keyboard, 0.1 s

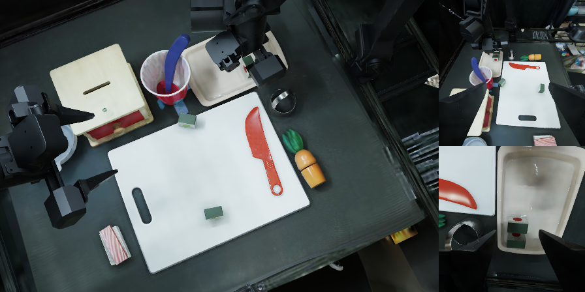R 61 786 370, 4 100 -1, -49 3 87, 59. L -173 557 128, 71 61 34, 43 0 -90, 86. Camera 870, 0 98 22, 100 0 0

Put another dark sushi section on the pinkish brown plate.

R> a12 r9 s15 q4 x2
